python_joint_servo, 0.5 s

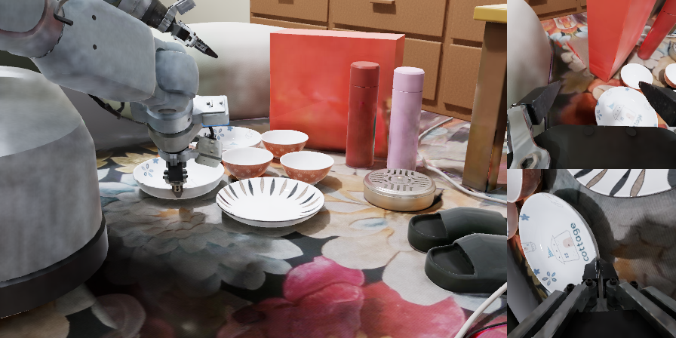R joints -81 69 -5 95 82 -29 31, 208 6 27, 18 49 -85, -29 -80 -52, 5. L joints 92 -65 -46 -106 -18 24 22, 423 339 221, 79 -20 -58, -23 -97 2, 101. Camera -91 -918 444, 41 84 -36, 90 -44 0
right.servo_j([-1.422, 1.197, -0.088, 1.659, 1.426, -0.503, 0.536])
right.gripper.move(0.005)
left.servo_j([1.610, -1.129, -0.795, -1.847, -0.311, 0.415, 0.387])
left.gripper.move(0.101)

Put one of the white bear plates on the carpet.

right.servo_j([-1.426, 1.103, -0.105, 1.754, 1.520, -0.478, 0.583])
right.gripper.move(0.000)
